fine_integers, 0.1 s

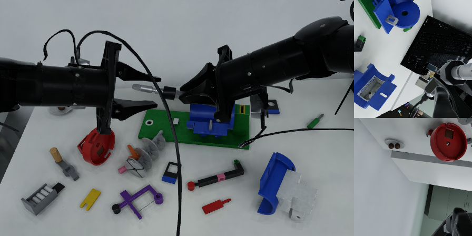R 377 18 203, 21 83 -51, -97 13 -19, 11. L 364 82 225, 36 -82 -44, 50 -22 83, 36. Camera -12 20 547, 69 4 -72, 0 -100 -5
37701,1792,20279,-15217,15603,6468,1062,36351,8177,22535,18687,7867,242,3555

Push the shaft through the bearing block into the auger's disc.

37912,1617,20361,-15126,15698,6489,0,36285,8212,22518,18727,7911,241,3630
